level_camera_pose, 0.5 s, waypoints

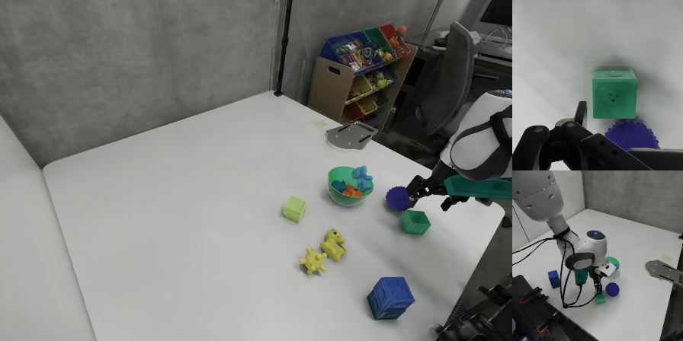R 508 537 464, 1 100 -1, -99 1 11, 88. Camera 655, 2 67 75, 100 -4 0
R627634366501600499401501511088

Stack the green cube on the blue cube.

R631638370501600499401501511088
